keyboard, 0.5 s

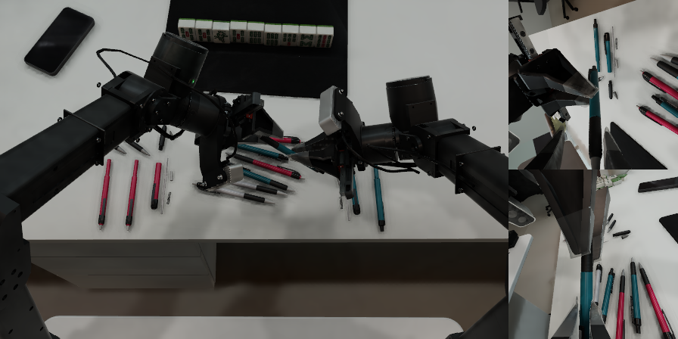R 75 727 318, -93 36 3, 13 25 96, 11. L 26 694 335, 84 54 -3, -54 84 9, 33. Camera 850, 0 93 37, 100 0 0

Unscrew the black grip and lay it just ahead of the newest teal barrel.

R> d2 f1 i4 q1 j1 x11 L> d1 s2 k1 e3 j1
